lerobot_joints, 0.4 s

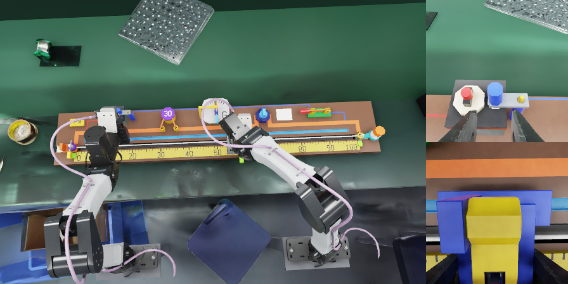R joints 36 116 81 -42 10 35, 360 -84 56, 27 -1 -96, -1 -100 1, 50. L joints 4 93 41 23 4 2, 443 327 135, 88 -1 -48, -1 -100 0, 25. Camera 81 24 1084, 27 -1 -96, -5 -100 0
{"right_j1.pos": 35.7, "right_j2.pos": 116.0, "right_j3.pos": 81.0, "right_j4.pos": -42.3, "right_j5.pos": 9.7, "right_j6.pos": 35.4, "right_grip.pos": 56, "left_j1.pos": 3.5, "left_j2.pos": 92.7, "left_j3.pos": 40.7, "left_j4.pos": 23.3, "left_j5.pos": 3.6, "left_j6.pos": 1.8, "left_grip.pos": 28}

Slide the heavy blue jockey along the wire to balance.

{"right_j1.pos": 26.6, "right_j2.pos": 107.3, "right_j3.pos": 69.5, "right_j4.pos": -37.1, "right_j5.pos": 7.7, "right_j6.pos": 25.1, "right_grip.pos": 9, "left_j1.pos": 3.5, "left_j2.pos": 92.7, "left_j3.pos": 40.7, "left_j4.pos": 23.3, "left_j5.pos": 3.6, "left_j6.pos": 1.8, "left_grip.pos": 28}
